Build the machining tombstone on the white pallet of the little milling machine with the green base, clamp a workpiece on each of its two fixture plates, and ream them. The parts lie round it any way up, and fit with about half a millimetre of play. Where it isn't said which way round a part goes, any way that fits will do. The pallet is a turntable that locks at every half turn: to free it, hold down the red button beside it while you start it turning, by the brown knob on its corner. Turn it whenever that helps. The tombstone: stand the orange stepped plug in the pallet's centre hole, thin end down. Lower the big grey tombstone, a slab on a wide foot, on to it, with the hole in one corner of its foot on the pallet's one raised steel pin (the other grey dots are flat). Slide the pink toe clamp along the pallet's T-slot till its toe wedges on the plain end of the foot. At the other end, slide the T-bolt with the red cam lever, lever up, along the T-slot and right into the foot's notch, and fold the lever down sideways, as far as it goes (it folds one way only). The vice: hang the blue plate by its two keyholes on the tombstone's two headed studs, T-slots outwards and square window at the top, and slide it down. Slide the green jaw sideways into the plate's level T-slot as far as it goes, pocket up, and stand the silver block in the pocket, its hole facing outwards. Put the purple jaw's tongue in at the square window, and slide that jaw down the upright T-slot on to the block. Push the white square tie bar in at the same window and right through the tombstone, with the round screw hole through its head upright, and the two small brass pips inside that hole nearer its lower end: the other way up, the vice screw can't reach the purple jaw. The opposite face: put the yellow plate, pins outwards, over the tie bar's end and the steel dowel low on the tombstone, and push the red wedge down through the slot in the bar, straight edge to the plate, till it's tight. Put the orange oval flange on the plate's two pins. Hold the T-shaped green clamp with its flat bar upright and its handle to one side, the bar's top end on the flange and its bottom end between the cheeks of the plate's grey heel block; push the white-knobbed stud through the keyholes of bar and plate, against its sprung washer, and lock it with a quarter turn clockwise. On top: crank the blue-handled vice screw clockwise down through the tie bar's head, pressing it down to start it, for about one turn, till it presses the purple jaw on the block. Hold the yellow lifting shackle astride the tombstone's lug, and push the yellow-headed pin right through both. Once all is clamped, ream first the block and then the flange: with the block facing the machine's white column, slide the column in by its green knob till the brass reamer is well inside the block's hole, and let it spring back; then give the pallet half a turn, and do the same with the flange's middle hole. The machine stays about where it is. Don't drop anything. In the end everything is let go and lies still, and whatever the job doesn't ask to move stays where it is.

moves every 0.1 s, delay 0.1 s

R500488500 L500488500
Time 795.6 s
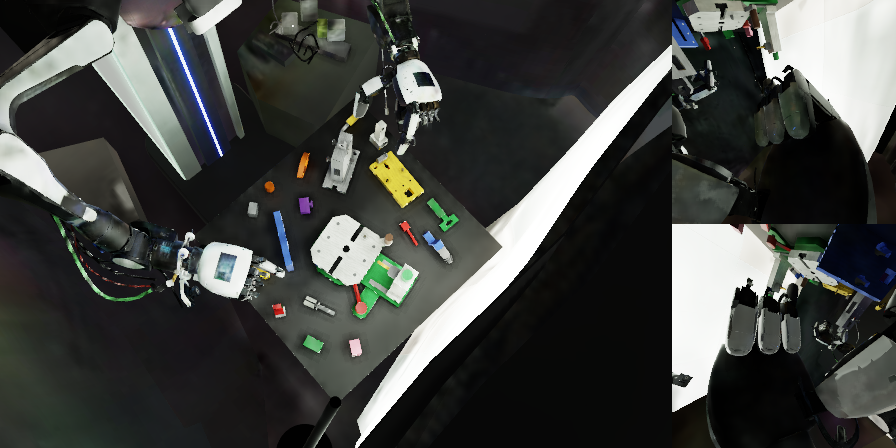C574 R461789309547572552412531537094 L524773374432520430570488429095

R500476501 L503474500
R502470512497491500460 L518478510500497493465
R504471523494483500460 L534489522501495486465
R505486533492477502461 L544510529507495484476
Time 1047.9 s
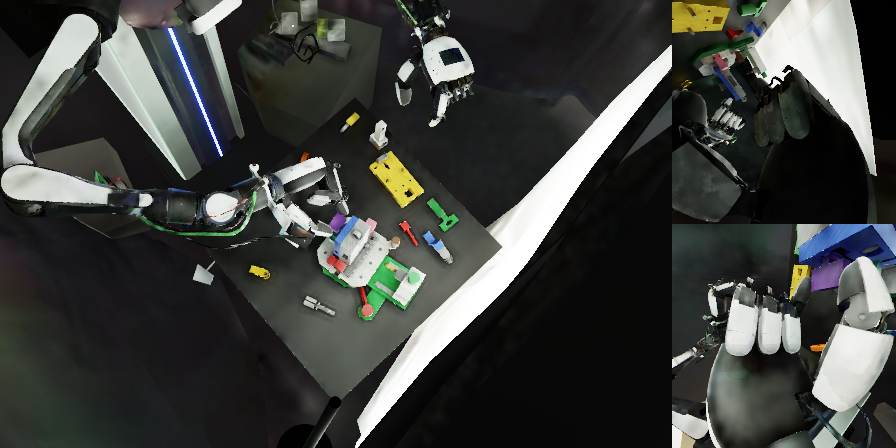C574 R501772329539587472439502421030 L544775387443546432567479429059

R501498492
R499499494
R498499496499501500490
R498499497
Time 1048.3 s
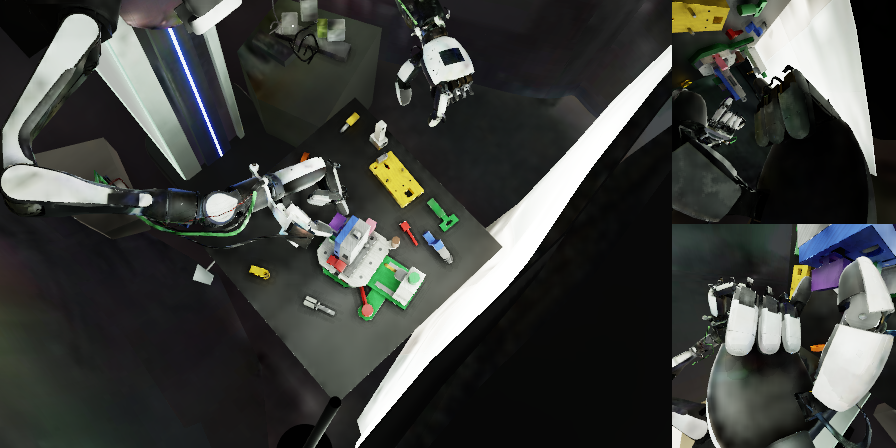C574 R501772329540587471439501421030 L544775387443546432567479429059

R497499500
R495499502
R495500502
R496501502
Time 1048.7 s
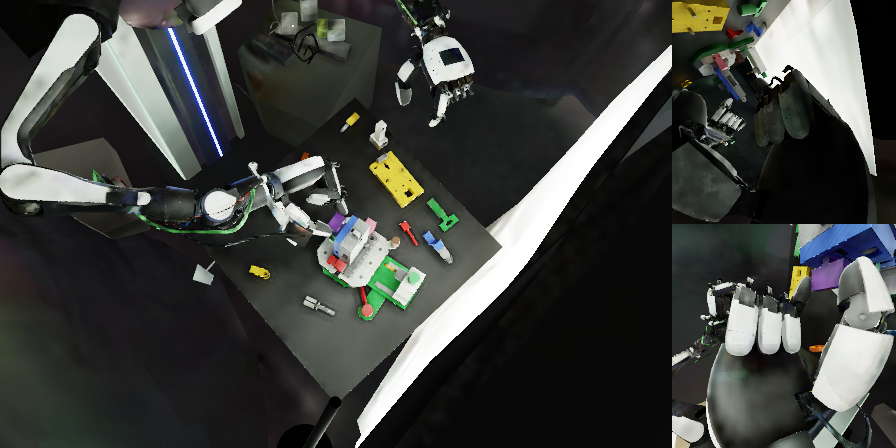C574 R501771329540586469438500421030 L544775387443546432567479429059

R497502502
R497502501
R497502501
R497502501
R498501502
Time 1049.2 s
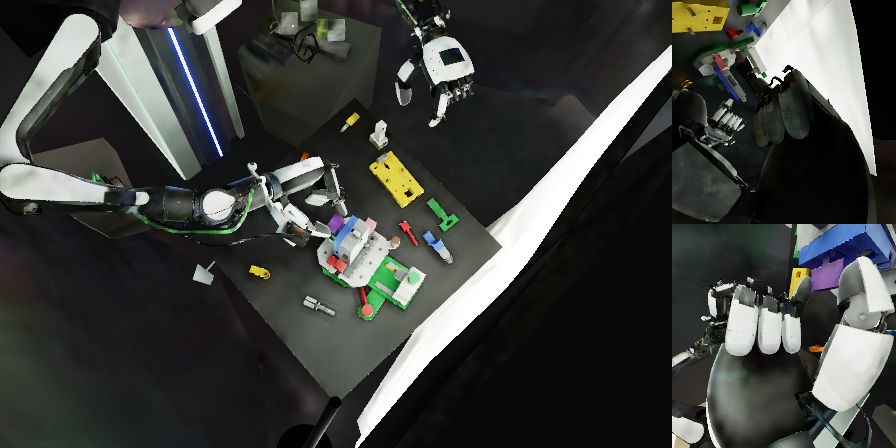C574 R500771328540586469438500422030 L544775387443546432567479429059

R499501502
R500501502
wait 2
R499502502501499500490
R497503502
R498502501
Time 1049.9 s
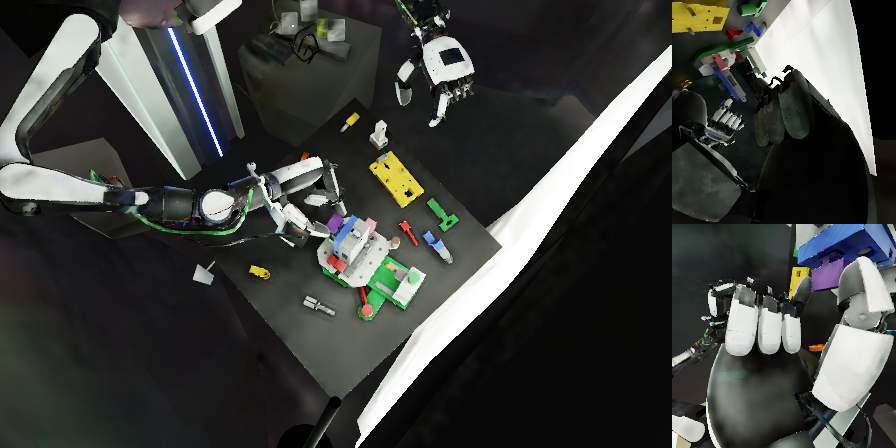C574 R500772329540587470438501421030 L544775387443546432567479429059

hold
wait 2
R501500499
R501500498
R503500498
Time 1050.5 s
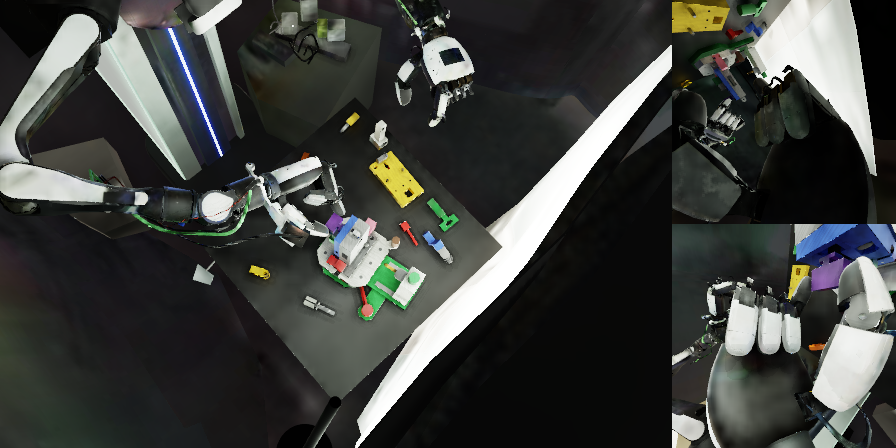C574 R499772329540587470439501421030 L544775387443546432567479429059

R505499499
R505498497
R504497498
R506498497
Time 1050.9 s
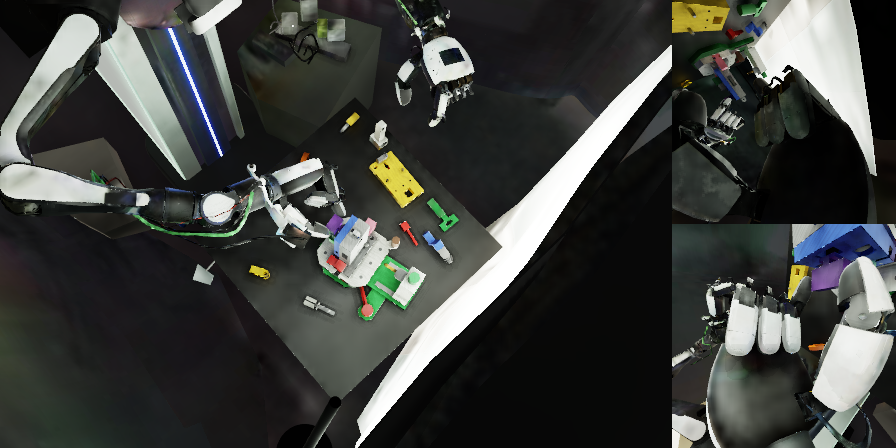C574 R500772328539587470438501421030 L544775387443546432567479429059

R507499496
R507500496
R500500500
R500500500500500500490
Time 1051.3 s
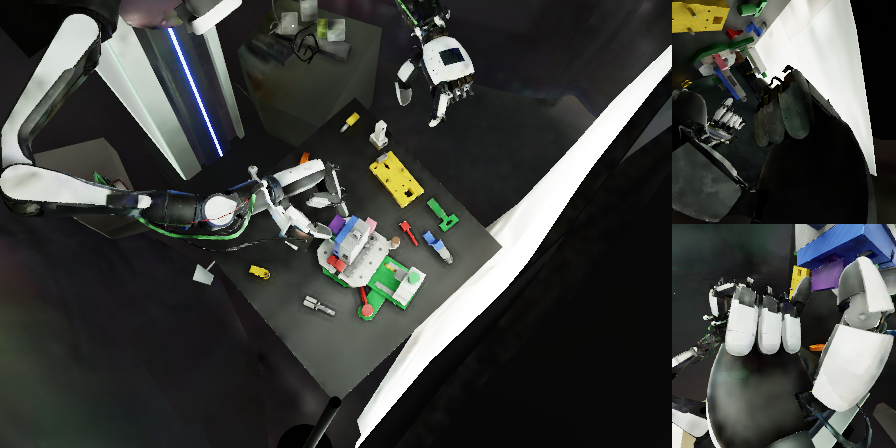C574 R501772328540587472439502421030 L544775387443546432567479429059

hold
hold
hold
hold
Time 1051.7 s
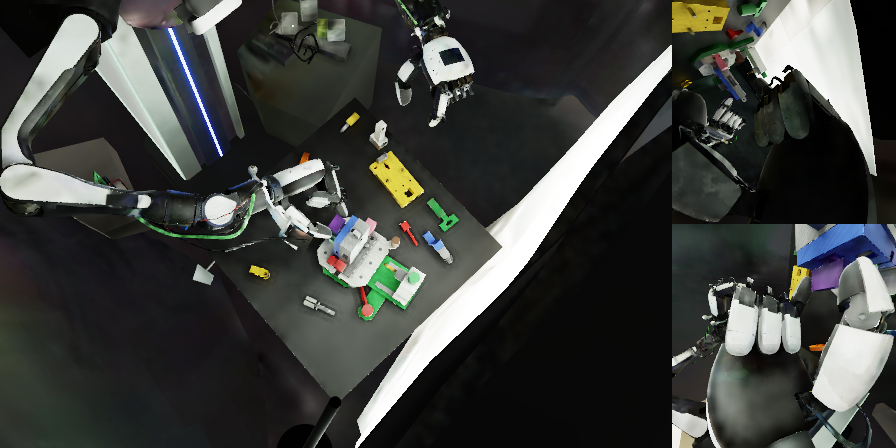C574 R501772328540587471439502420030 L544775387443546432567479429059

R502497495498502499490
R502495490495504498490
R500499489496505500490
R498503492499504502490
R499503499501501502490
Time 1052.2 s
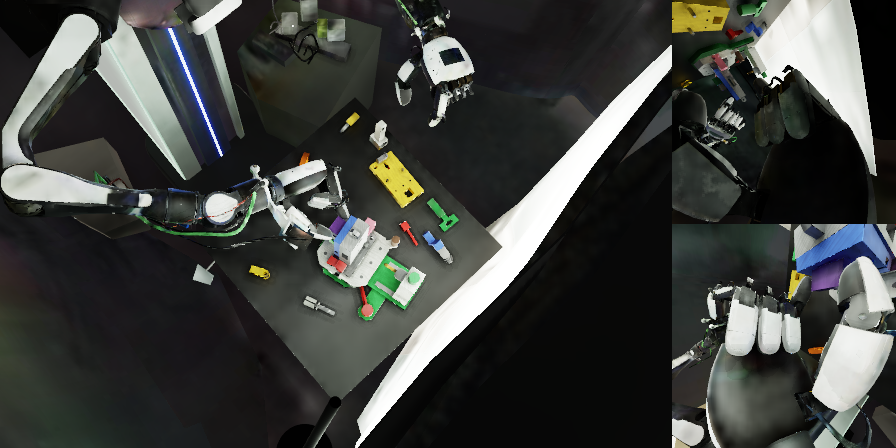C574 R501772327539586468437500422030 L544775387443546432567479429059

R500503505502498501490
R503499508501496499490
R504496509501495497490
R502495503499498497490
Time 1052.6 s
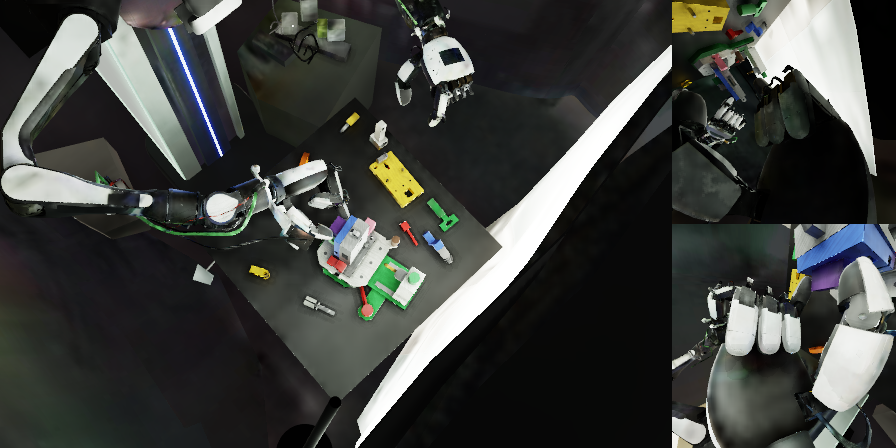C574 R502772328539587469438500421030 L544775387443546432567479429059

R500496497498501498490
R498498492498503499490
R498499491498504500490
R497500490498504501490
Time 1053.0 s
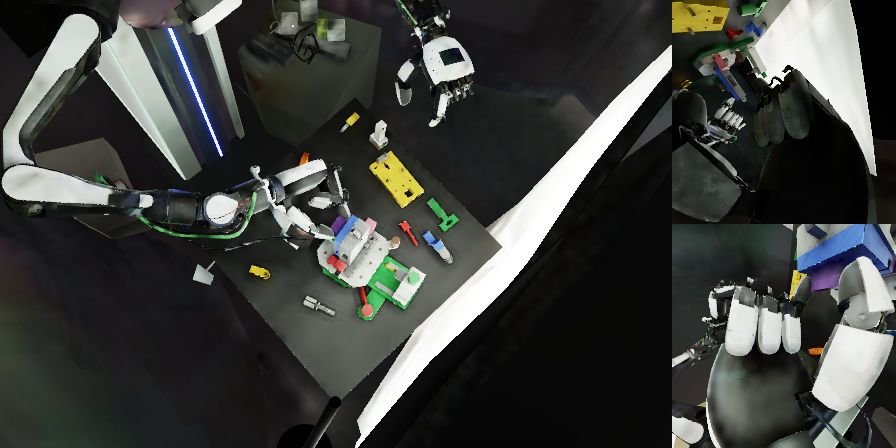C574 R502772327540586468438501422030 L544775387443546432567479429059

R497500491499503501490
R499499495499501500490
R501499498500500500490
R501499499
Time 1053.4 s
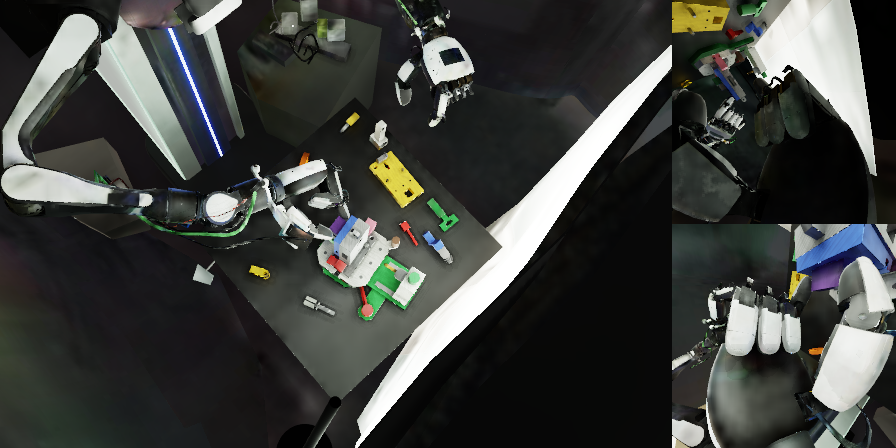C574 R502772327540586468437500422030 L544775387443546432567479429059

R501499499500499500490
R501500500
hold
hold
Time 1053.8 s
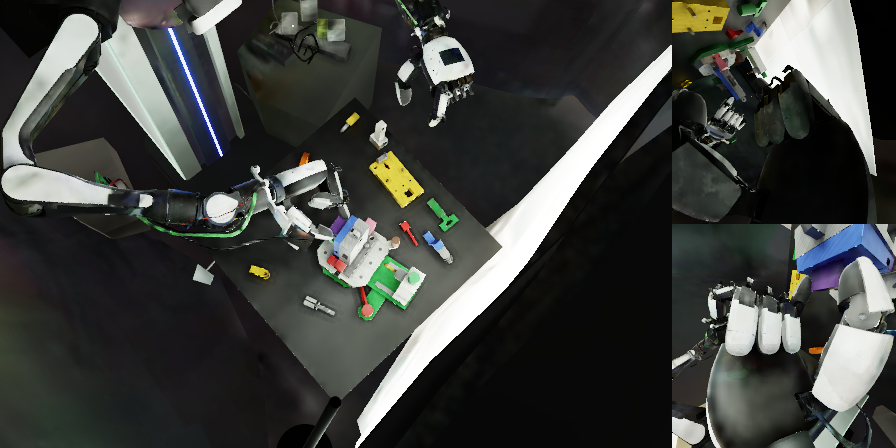C574 R502772327540587469438500422030 L544775387443546432567479429059

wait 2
R500503499
R500506499
R500507499
R500508499
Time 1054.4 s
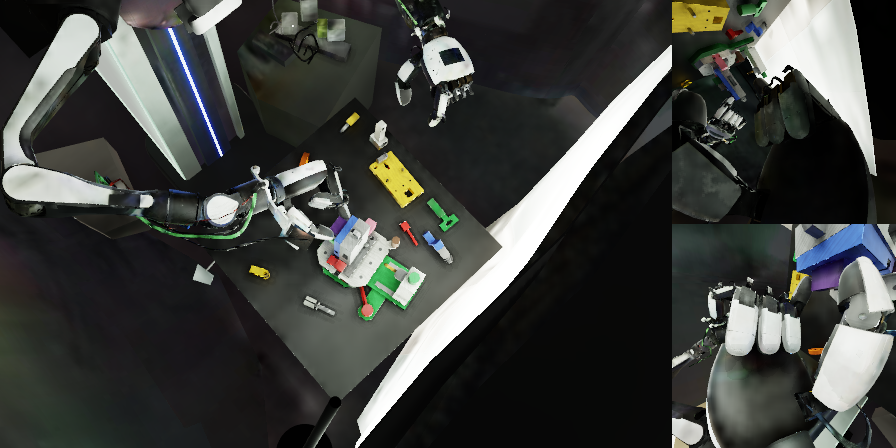C574 R502772327541586469438501421030 L544775387443546432567479429059

R500510499
R500500500500500500490
hold
hold
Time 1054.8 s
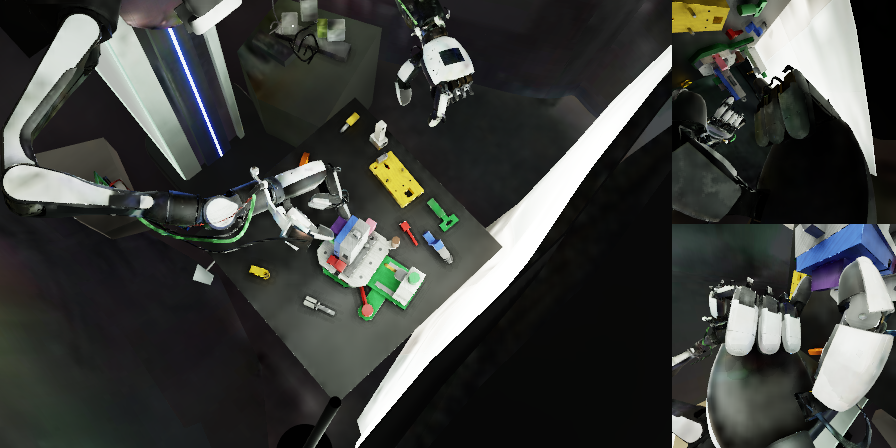C574 R502772327542586469439502421030 L544775387443546432567479429059

hold
hold
R497505500503501505490
R494508500507503510490
R499504506505499506490
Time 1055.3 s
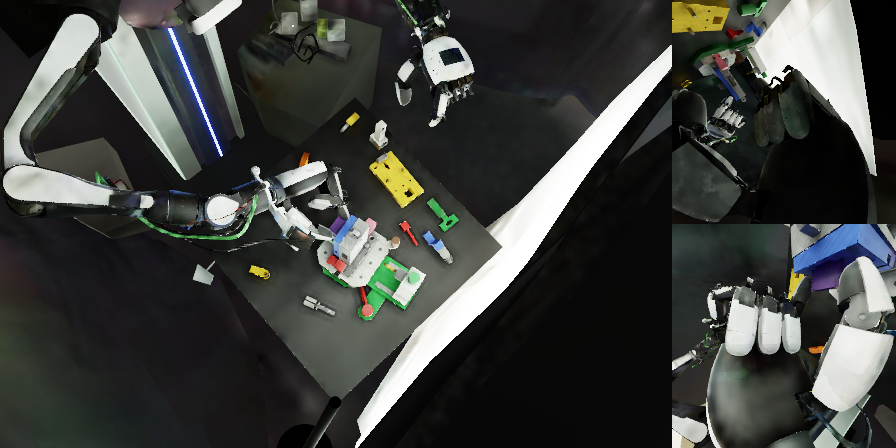C574 R501773328536589471438500422030 L544775387443546432567479429059

R502502513504495502490
R502502508502496500490
R502500502
R499500492499502500490
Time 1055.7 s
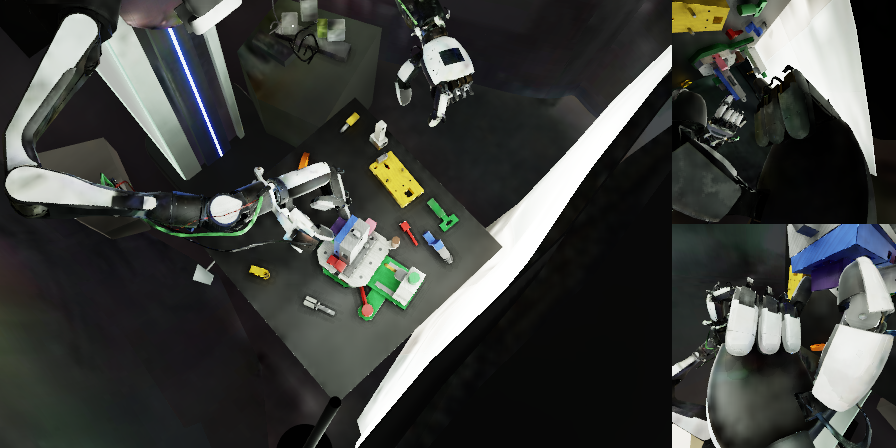C574 R502774328535590473438501421030 L544775387443546432567479429059

R497501486498505501490
R495502490499505501490
R495502494500504501490
R496502501501501501490
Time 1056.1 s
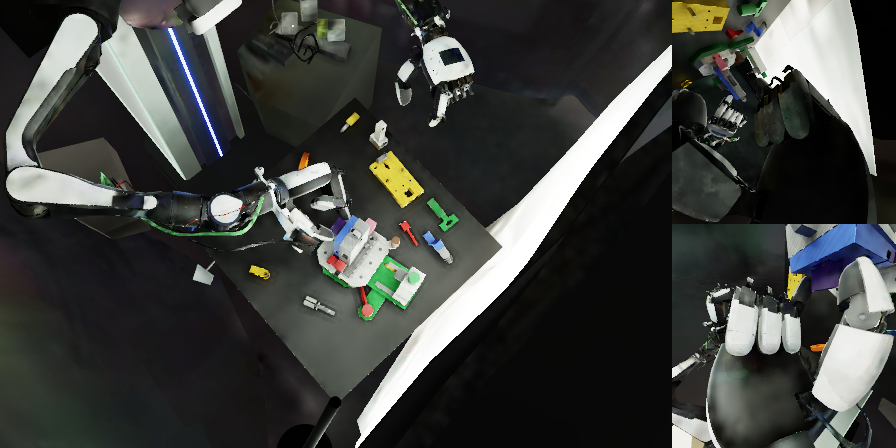C574 R502774327534590473437501422030 L544775387443546432567479429059

R497501505502498501490
R498501508502497501490
R498501509502497500490
R498502505
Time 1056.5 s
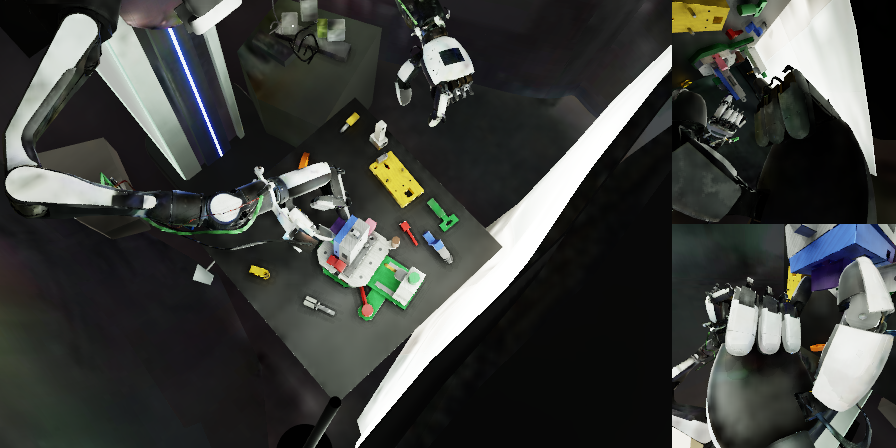C574 R502774328534590473437500422030 L544775387443546432567479429059

R498502500502499501490
R499502497501501502490
R500499499500500500490
R501496501498499497490
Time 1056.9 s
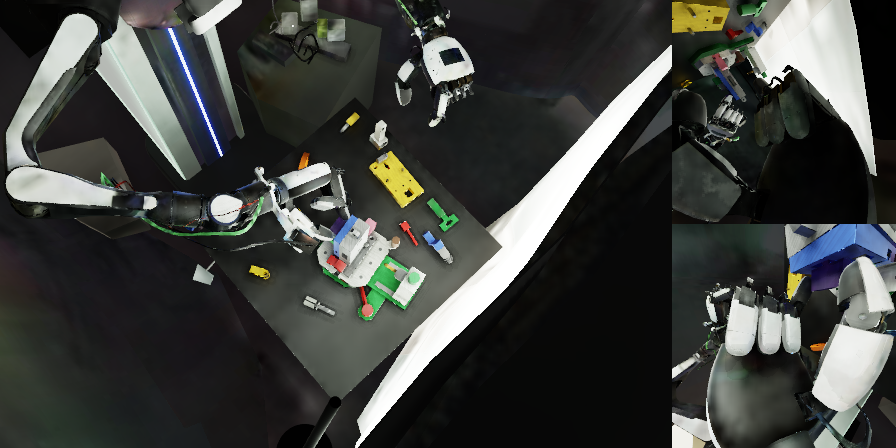C574 R502774328534590474437501422030 L544775387443546432567479429059

R500497501499499498490
hold
hold
hold
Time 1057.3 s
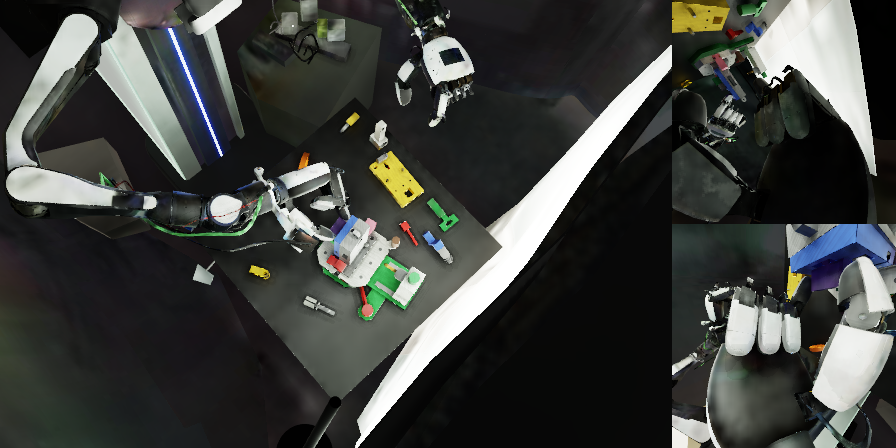C574 R502774327535589472438500422030 L544775387443546432567479429059

hold
R499502500
R500505500
R500508500
R499507500
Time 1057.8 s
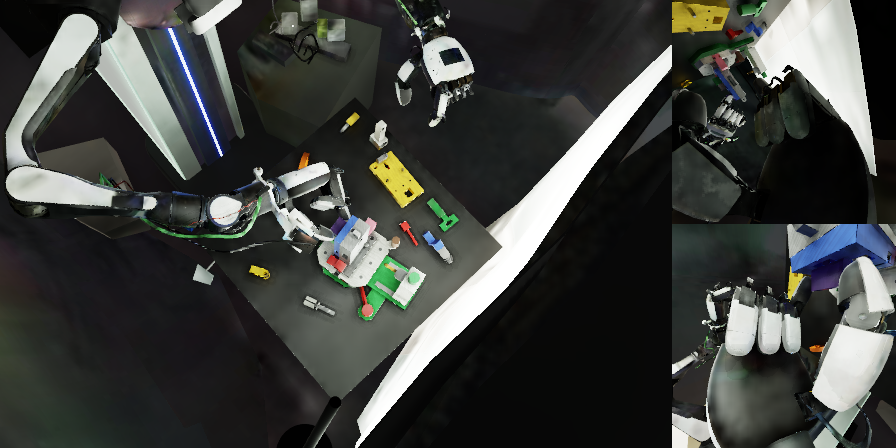C574 R502774327536589473438501422030 L544775387443546432567479429059

R499508500
R500509499
R499510500
R499510500
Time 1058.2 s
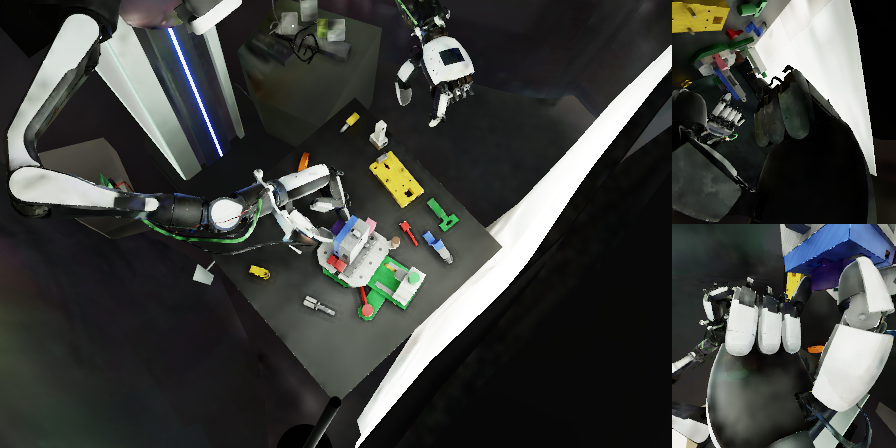C574 R502776327536589473438501421030 L544775387443546432567479429059

R499510500
R500510500
R500510500
R500507500
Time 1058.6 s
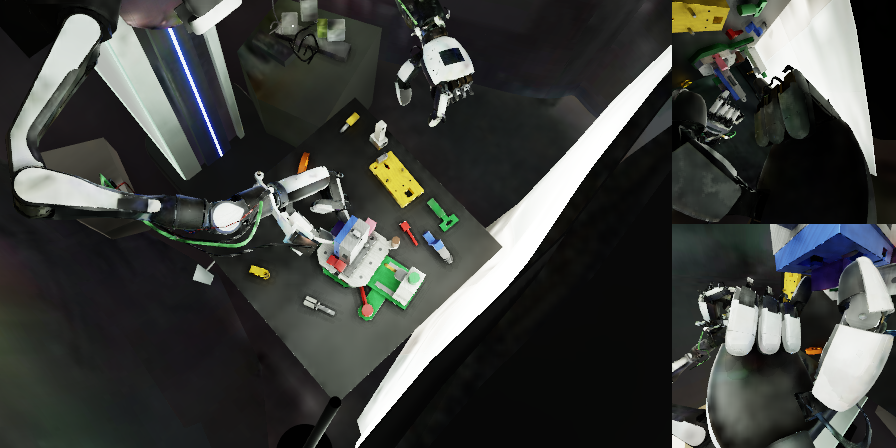C574 R502779327536589473438501421030 L544775387443546432567479429059

R499506500
R500500500500500500490
hold
hold
